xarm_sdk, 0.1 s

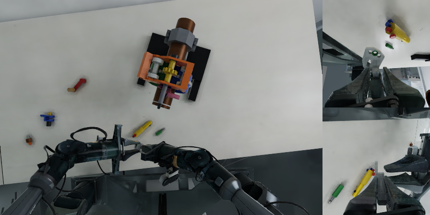R 164 48 103, 8 76 -65, 7 64 76, 12. L 171 90 97, -8 -77 -64, 99 -11 1, 26. Camera 296 -17 696, 2 1 -100, -5 -100 -1
right.set_servo_cartesian([164.0, 48.4, 103.2, 130.3, 0.3, 173.9])
right.set_gripper_position(100)
left.set_servo_cartesian([171.3, 89.9, 97.0, 179.0, 50.5, 82.7])
left.set_gripper_position(224)

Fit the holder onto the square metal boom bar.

right.set_servo_cartesian([164.1, 48.4, 103.2, 130.3, 0.2, 173.8])
right.set_gripper_position(0)
left.set_servo_cartesian([172.3, 109.3, 111.9, 178.7, 50.1, 82.0])
left.set_gripper_position(230)
